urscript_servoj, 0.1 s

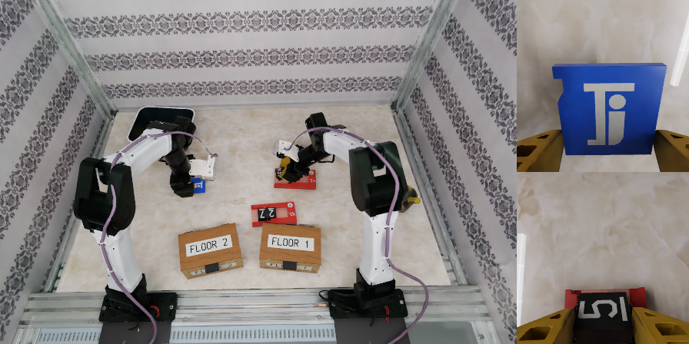R joints 13 120 84 -39 -41 -65, 400 -102 55, 4 68 -73, 100 -9 -2, 34. L joints -16 112 86 -63 4 71, 350 197 65, -1 -5 -100, -100 -7 1, 56. Camera -167 -41 893, 56 2 -83, -1 -100 -3
servoj([0.2277, 2.0926, 1.4636, -0.6865, -0.7178, -1.1431]) # right
rq_move(162) # right
servoj([-0.2858, 1.9500, 1.4935, -1.1026, 0.0689, 1.2353]) # left
rq_move(102) # left

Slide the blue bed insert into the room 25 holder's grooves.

servoj([0.1692, 2.1014, 1.3617, -0.4848, -0.9659, -1.1812]) # right
rq_move(182) # right
rq_move(122) # left
